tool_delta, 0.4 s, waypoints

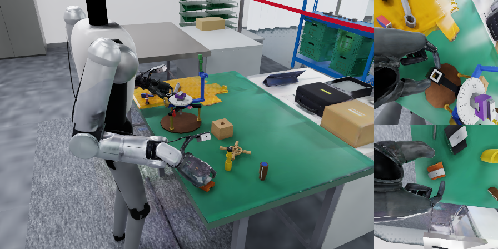R 72 719 864, 31 87 38, 80 -2 -60, 59, tips 84 123 77, 42 146 148, 26 99 68, 2 107 72, -20 113 68. L -97 666 1438, 50 35 -79, -85 0 -53, 30, tips 51 -124 90, 6 -132 147, -8 -97 68, -29 -99 69, -49 -97 67. Camera 768, 0 51 86, 100 0 0

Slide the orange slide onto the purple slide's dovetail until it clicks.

R486513500499501507505t500500500i500499500m500500500r500500500 L500500500500500500470t500500500i500500500l500500500
